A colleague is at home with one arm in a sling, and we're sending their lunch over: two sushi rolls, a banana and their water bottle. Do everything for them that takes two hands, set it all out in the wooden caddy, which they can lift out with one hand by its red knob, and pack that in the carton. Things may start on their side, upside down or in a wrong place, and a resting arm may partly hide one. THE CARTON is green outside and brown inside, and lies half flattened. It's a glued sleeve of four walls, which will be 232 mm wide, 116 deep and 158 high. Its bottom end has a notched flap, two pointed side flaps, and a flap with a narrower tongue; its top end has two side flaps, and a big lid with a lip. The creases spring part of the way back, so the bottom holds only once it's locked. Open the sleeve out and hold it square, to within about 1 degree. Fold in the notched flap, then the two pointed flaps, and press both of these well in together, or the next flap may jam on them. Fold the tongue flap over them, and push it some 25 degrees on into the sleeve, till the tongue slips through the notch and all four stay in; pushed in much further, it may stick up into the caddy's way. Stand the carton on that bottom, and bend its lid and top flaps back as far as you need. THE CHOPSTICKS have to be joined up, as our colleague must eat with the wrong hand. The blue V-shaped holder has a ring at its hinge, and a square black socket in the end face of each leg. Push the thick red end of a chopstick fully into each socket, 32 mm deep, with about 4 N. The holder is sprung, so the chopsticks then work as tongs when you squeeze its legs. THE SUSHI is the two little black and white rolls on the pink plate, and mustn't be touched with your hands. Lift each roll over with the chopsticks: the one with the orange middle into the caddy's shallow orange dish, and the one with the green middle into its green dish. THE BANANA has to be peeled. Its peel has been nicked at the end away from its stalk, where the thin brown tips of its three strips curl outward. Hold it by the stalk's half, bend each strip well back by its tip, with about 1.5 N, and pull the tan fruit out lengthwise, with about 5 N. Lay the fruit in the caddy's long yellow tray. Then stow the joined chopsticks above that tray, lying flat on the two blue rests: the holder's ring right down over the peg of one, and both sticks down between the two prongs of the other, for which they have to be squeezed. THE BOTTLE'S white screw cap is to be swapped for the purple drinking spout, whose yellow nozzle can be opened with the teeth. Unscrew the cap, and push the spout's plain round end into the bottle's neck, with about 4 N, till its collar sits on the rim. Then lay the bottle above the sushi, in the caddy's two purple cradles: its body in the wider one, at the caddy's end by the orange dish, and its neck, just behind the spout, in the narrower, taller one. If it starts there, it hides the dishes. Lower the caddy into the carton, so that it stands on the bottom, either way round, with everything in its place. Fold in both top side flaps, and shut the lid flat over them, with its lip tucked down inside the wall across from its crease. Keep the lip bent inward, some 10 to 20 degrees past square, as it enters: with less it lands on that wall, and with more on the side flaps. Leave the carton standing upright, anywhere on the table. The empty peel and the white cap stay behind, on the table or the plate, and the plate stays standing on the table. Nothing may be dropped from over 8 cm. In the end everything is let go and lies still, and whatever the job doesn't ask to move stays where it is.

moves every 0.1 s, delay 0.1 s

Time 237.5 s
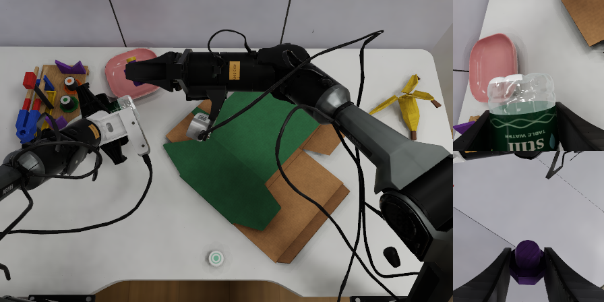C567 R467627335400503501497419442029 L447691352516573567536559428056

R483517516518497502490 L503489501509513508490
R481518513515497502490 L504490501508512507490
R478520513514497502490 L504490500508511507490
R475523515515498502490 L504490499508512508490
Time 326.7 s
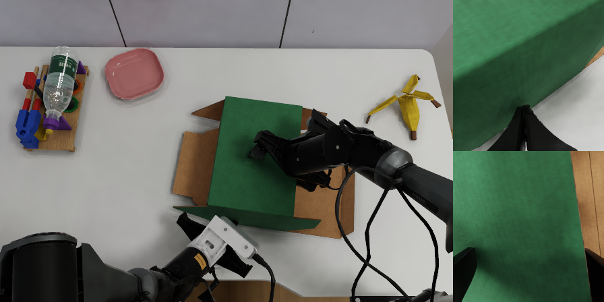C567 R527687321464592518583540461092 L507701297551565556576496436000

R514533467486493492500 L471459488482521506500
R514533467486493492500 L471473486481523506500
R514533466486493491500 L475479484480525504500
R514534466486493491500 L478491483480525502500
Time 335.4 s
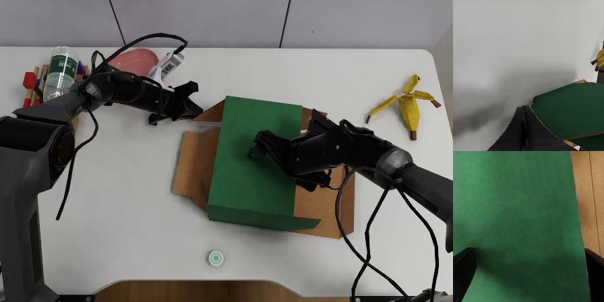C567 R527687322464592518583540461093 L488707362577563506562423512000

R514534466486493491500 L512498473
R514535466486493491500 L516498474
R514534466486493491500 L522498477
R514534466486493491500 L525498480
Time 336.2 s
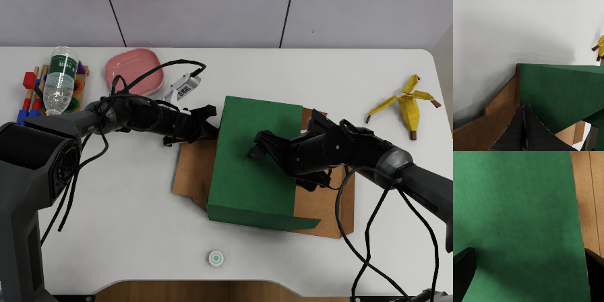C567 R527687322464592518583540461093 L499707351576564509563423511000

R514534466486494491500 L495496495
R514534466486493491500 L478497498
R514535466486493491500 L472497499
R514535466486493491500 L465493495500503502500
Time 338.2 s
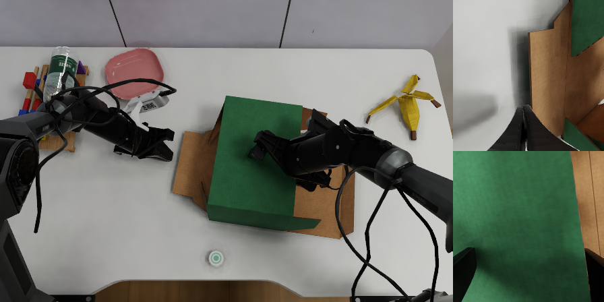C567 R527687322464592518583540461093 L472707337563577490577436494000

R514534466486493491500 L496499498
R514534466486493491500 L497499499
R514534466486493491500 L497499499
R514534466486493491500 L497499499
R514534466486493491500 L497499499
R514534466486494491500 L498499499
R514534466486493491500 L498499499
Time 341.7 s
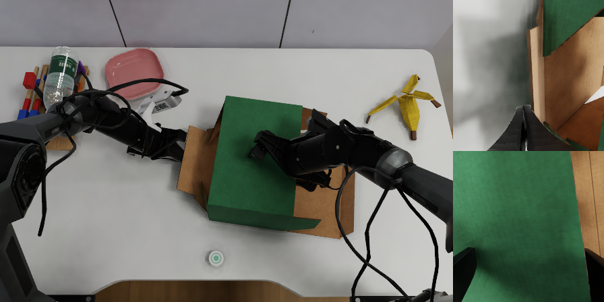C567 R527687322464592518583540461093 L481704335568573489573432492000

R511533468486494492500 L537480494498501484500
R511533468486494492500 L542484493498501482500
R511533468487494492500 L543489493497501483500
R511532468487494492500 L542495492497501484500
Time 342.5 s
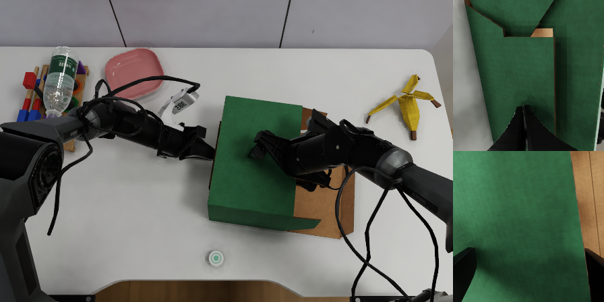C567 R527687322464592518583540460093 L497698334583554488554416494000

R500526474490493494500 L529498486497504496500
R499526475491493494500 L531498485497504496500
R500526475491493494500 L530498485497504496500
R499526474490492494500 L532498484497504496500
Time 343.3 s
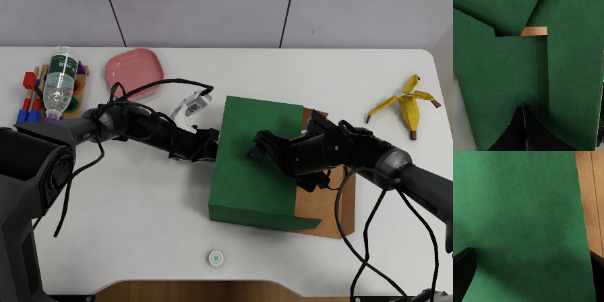C567 R527687321464592518582540460092 L503698333584553488553415493000

R498525475491492495500 L524498484497505496500
R497525476491492495500 L526498483497505496500
R497524476491492495500 L526498483497505496500
R497525476492492494500 L521498484497504497500
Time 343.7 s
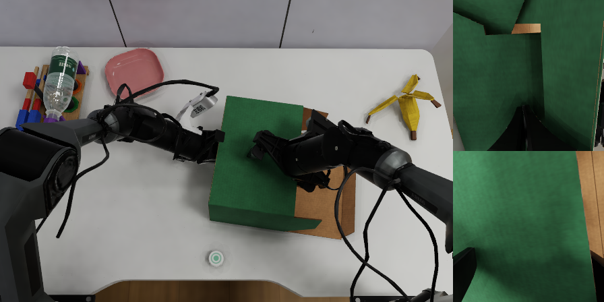C567 R526687321464592518582540460093 L507697332584552486552415493000

R497525476492492494500 L517499486497503497500
R497525476491492495500 L516500487497503497500
R497525476491492495500 L516500486497503497500
R497525476491492495500 L516499486497503497500
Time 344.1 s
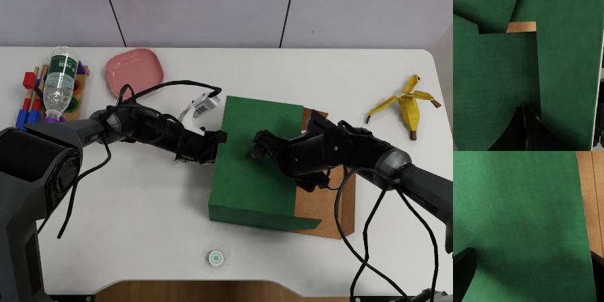C567 R526687321465592518583540460093 L507697332584552486551415493000

R497524476491492495500 L516500486497503497500
R498524476491492495500 L516500486497504497500
R497525476491492495500 L516499487497504497500
R501527474490492494500 L502500490497503498500
R505530471489492493500 L487500494497502499500
R505530471489492493500 L486500495497502499500
R508531470488492493500 L477501498
R510532469488492492500 L473502500499500501500
R512533469487492492500 L473502501
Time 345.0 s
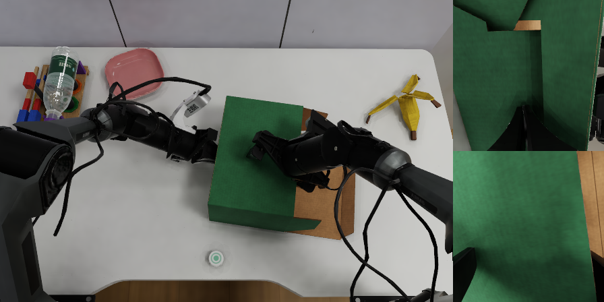C567 R526687321464592518583540460093 L501697332585550485550414494000

R512533468487493492500 L482502499
R513533467487493492500 L486501499
R514534467486493492500 L486500499500501500500
R515535466486493491500 L486500500
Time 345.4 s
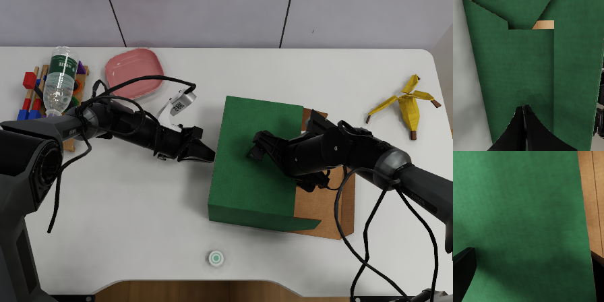C567 R526687321464592518583540460093 L495697333585551485551414495000

R516535466486493491500 L487500500500500501500
R516535465485493491500 L490500500
R517536465485493491500 L491500499
R518536464485493491500 L491500499
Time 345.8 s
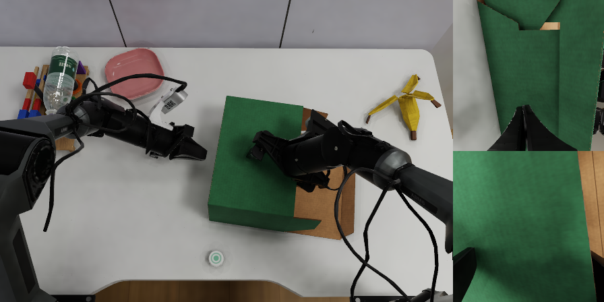C567 R526687321464592518583540461093 L491697334584552486552415494000

R518536463485493491500 L491500499
R517537463485493490500 L493499499
R517537463484493490500 L496499499
R517537463484493491500 L498499498
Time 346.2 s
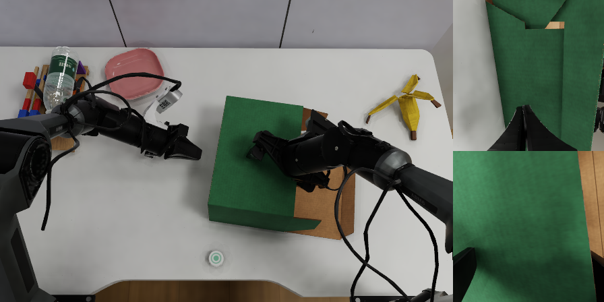C567 R526687321464592518583540461093 L488698334584552486552415495000

R518536463485493491500 L499499498
R517536463485493490500
R517536463485493490500 L500499498
R518537463484493490500
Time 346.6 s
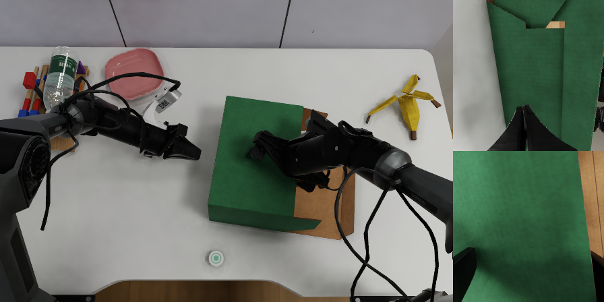C567 R526687321464592518583540461093 L488697334584552485552415495000

R518537463484493490500
R518536463484493490500
R517536463485493491500
R517536463485493491500
R515524472488494492500 L503496498503498505500
R514512480491495494500 L505490497507496510500
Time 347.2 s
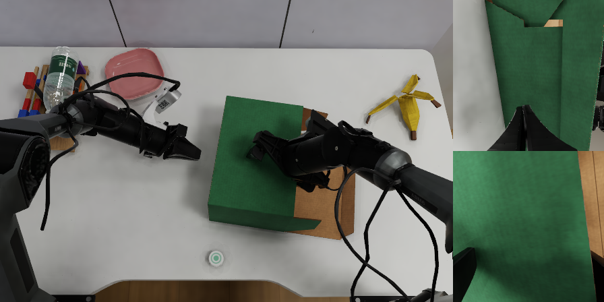C567 R526687321464591518583540461093 L488697334584552485552415494000

R512505486493497495500 L506489499508495513500
R514490492496497496500 L508485499511494515500
R515475499499499497500 L507481498514492516500
R519470507506503498460 L505475497517491516500
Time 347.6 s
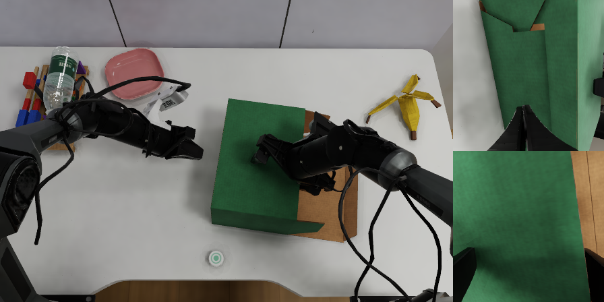C567 R530685318467594511585535461093 L490690332576565496564425487000

R521469516513507498460 L503470497518490516500
R522479520518510499471 L501466496520489514500
R522487521520511499491 L499464494521489512500
R521490521522511500500 L497463495522490510500
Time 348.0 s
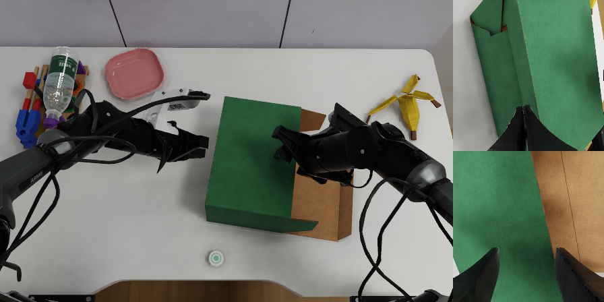C567 R536677321469591528581541459049 L491679327564575516577440477000

R519490521523510501500 L495462496524491508500
R517488520524509502500 L493463501525493506500
R515488518525508503500 L492464505526494505500
R511489514525506506500 L492466511526496503500
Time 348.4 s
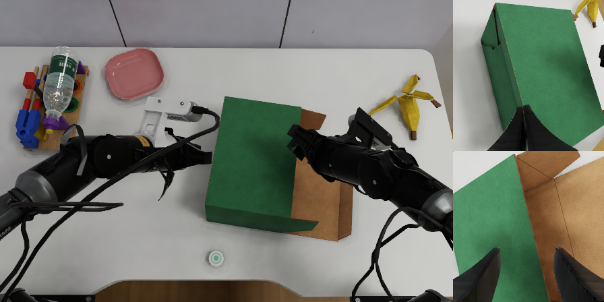C567 R541676324472582549577550460049 L489669324555575535583454469000

R506491509525504507500 L494466514527498501500
R499496499523500510500 L497465516527501499500
R493501491521497513500 L500464515527502497500
R484505479515493517500 L502464513527504496500
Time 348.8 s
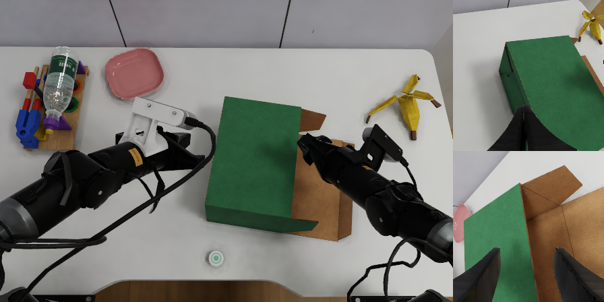C567 R544677324468563570569567471049 L485660328551564557585469458000

R479506471512489518500 L503465510526505495500
R481505475507490514500 L505471507520504495500
R486501486505493509500 L504469506520504495500
R492497497503496504500 L503466505523505495500
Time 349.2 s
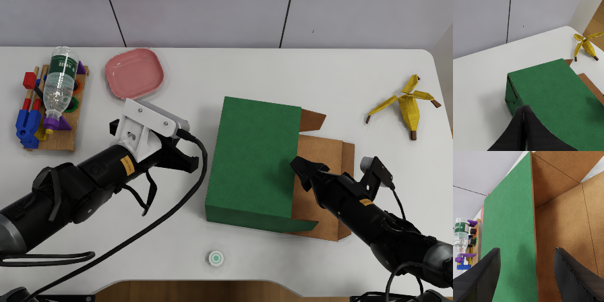C567 R539681315453551572559579483049 L485653329556550566582479447000

R495497501502498501500 L502464503525505495500
R497499501 L502465502523505494500
R498499501 L502468501520504493500
R498499501 L502472499516504493500
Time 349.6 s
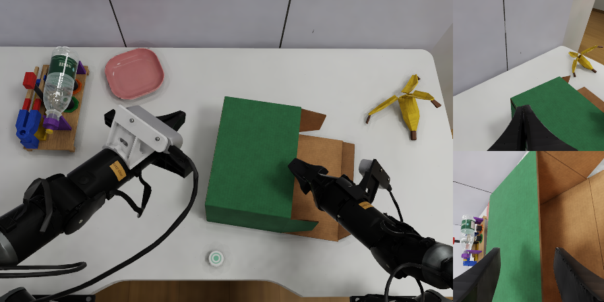C567 R539680315452550572558580484049 L485646329560535572579490439000

R498499501 L503476498513503494500
R498499501 L503478498511503495500
R498499501 L502480498511503495500
R498499501 L502480497511503495500
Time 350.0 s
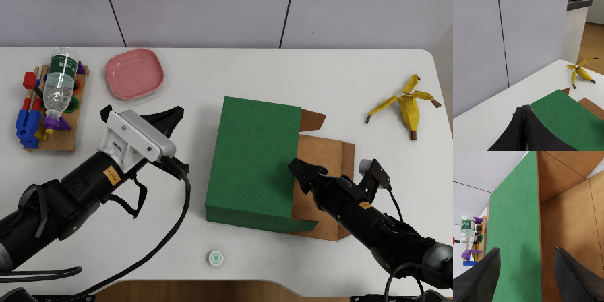C567 R539680315452550572558580484049 L484641328563524573576496436000

R498499501 L502480497511503495500
R498499501 L503482498509502495500
R498499501 L503485499506502496500
R498499501 L503488499504501497500
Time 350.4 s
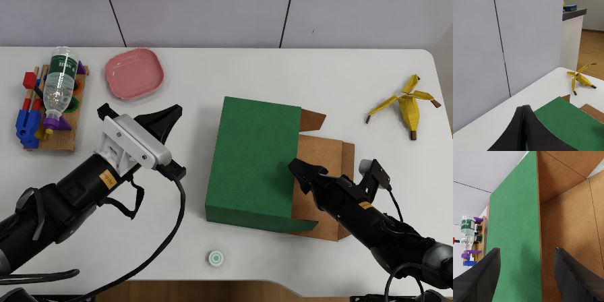C567 R539680315452550572558580484049 L484639327565518574575500434000

R499499501 L502489500503501496500
R498499501 L503490500503501496500
R498499501 L503490500502501496500
R499499501 L503490500502501496500
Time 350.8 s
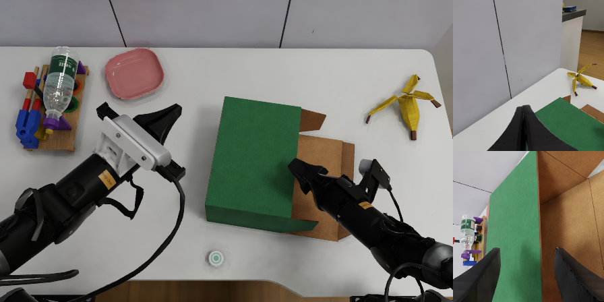C567 R539680315452550572558580484049 L484639327565518574575500434000

R498499501 L503490500502501496500
R498499501 L503490500503501496500
R499499501 L503490500503501496500
R498499501 L503490500503501496500
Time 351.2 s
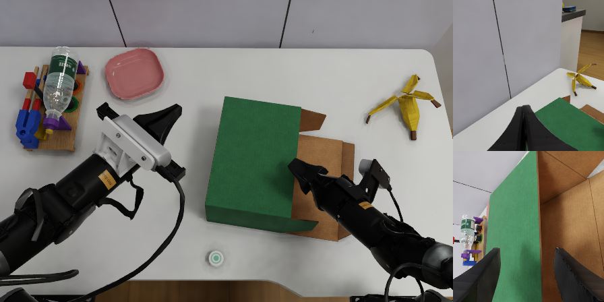C567 R539680315452550572558580484049 L484639327565518574575500434000

R498499501 L503490500503501496500
R499499501 L503490500503501496500
R499499501 L503490500503501496500
R498499501 L503491500503501496500
R498499501 L503491500502501496500
R498499501 L502492500502501497500
R498499501 L502494500
R499499502 L502494501
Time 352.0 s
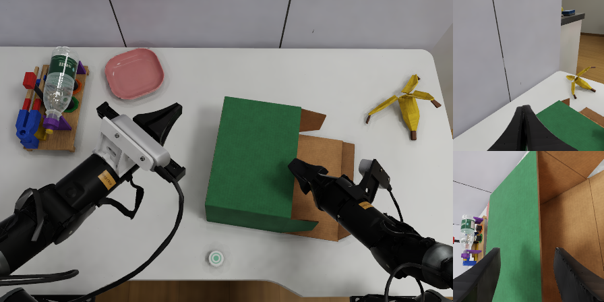C567 R539680315452550572558580484049 L484638327566516573574500433000

R498499501 L502494501
R498499501 L502494501
R498499501 L502494500
R499499501 L502494500
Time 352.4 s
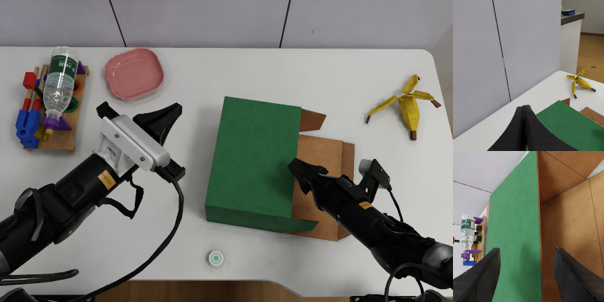C567 R539680315452550572558580484049 L484638327566516573574500433000

R499499501 L502495500
R498499501 L502496500
R498499501 L502496500
R492504508 L501496500
R486508516 L502496500
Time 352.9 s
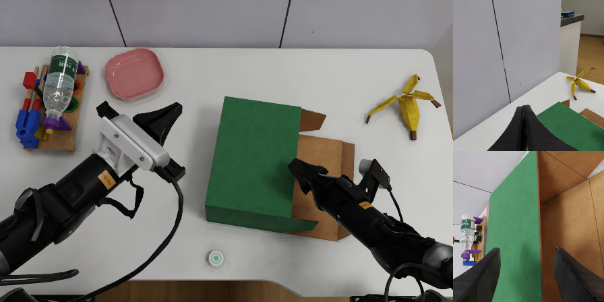C567 R539681315452550572559579484049 L484637327566515573574500433000

R481509522 L502497500
R479508525504500501500 L501497501
R481502521504500501500 L501497501
R484495517503500501500 L501498500
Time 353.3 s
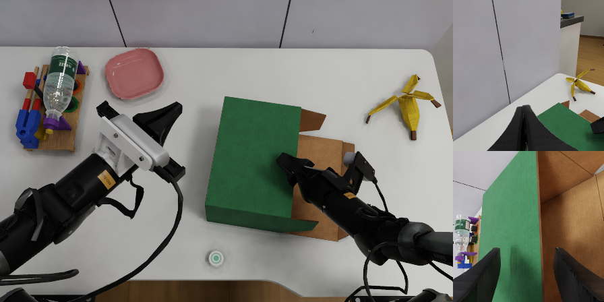C567 R534685321452551571559579484049 L484637327566515573574500433000

R485487512 L501497501
R485484508 L501497501
R481480506501500500488 L501498501
R478476506502500500488 L501498501
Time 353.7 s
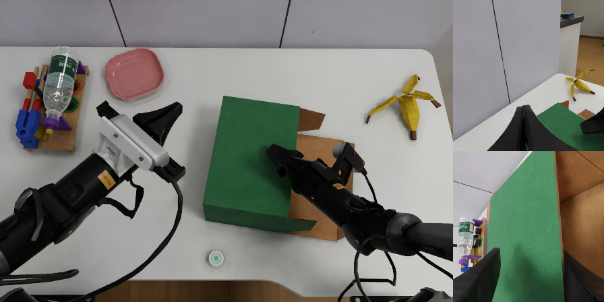C567 R529683324451550572559579484046 L484637327566515573574499433000

R474474507502500501487 L501497501
R473475507502500501492 L501498501
R474479507502500500480 L501498500
R477483506502500500483 L501498501
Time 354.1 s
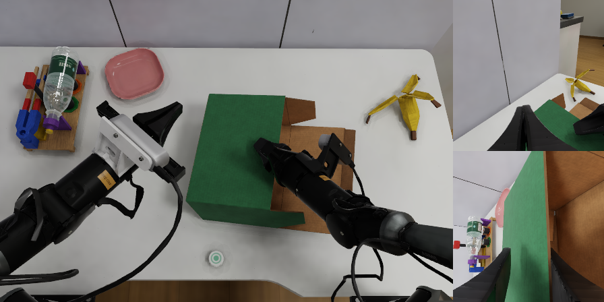C567 R521676325452550572559579484026 L484637327566514573574499433000

R481486506502500500492 L501498501
R485489505 L501498500
R487492504502500500494 L501498501
R488494504502500500494 L501498501
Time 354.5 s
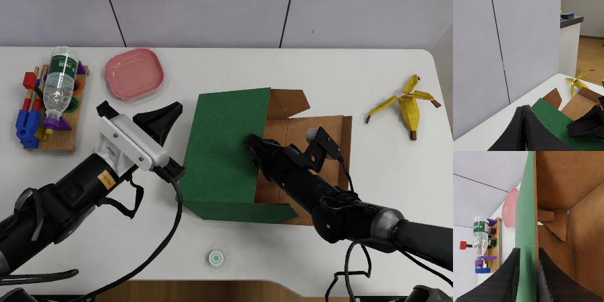C567 R516673326452550572558580484012 L484637327566514573574499433000

R488495504 L501498500
R488495505 L501498501
R488495505 L501498501
R489495504 L501498500
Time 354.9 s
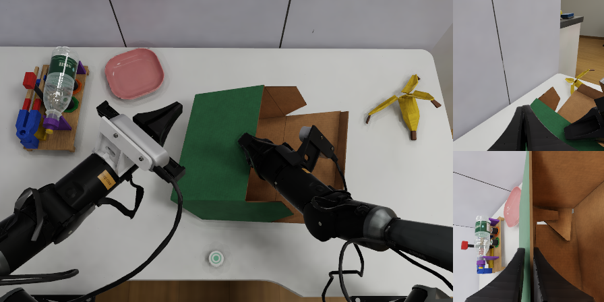C567 R512672327452549572558580484007 L484637327566514573574499433000

R492496503502499500494 L501498500
R494496503502499500494 L501498501
R496497503 L501498501
R498500502 L501498500
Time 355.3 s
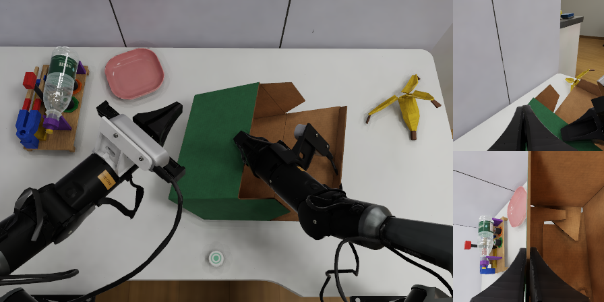C567 R511671327451548573558580485003 L484637327566514573574499433000

R498500502 L501498501
R498500502 L501498501
R497500502 L501498501
R497500502 L501498500
R498500502 L501498500
R498500501 L501498500
R498500501 L501498501
R498500501 L501498501
R499500502 L501498500
R499500502 L501498500
L501498501
R498500501
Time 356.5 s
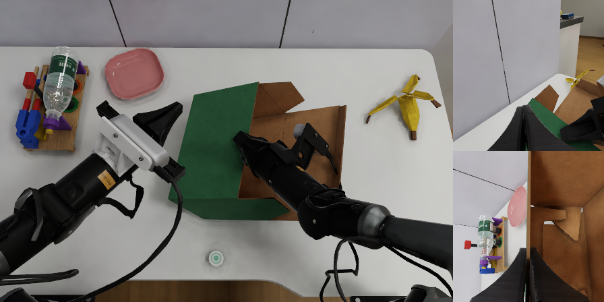C567 R510671327451548573558580486003 L484637327566514573574499433000

L501498500
L501498501
L501498501
L501498500
L501498500
L501498501
L501498501
L501498500
L501498500
L501498501
L501498501
hold
L501498501
L501498500
R496493504501495495499 L501498500
R491487508503491490499 L501498501
R488484510505487486499
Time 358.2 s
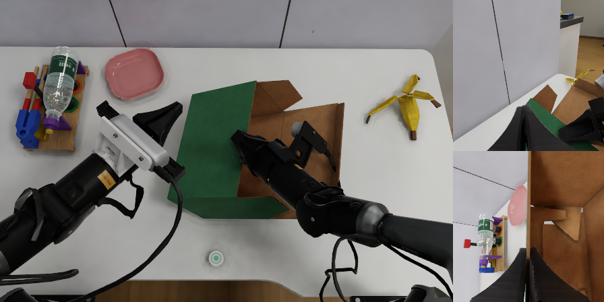C567 R509671328451549572560579487003 L484637327566514573574499433000

R488483511506486486499 L501498500
R488485510506486486499 L501498500
R488488509505486486499 L501498501
R488491507505486486499
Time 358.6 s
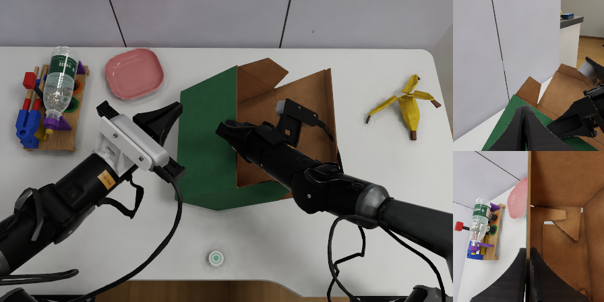C567 R504666333448554566575566505003 L484637327566514573574499433000

R488493507505486486499 L501498500
R489494506506486486499 L501498500
R489495506506486486499 L501498501
R490497505506486486499 L501498501
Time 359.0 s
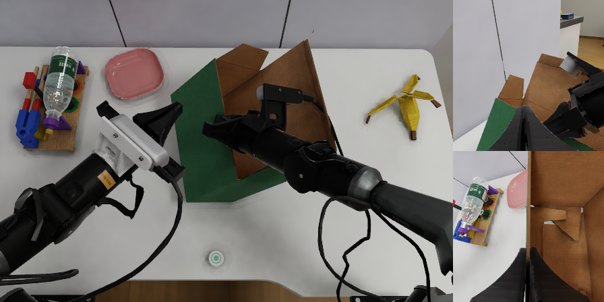C567 R500665335446560560582553521003 L484637327566514573574499433000

R491498504506486486499 L501498500
R492500503506486486499 L501498501
R492501503506486486499 L501498500
R493503503506486486499 L501498500
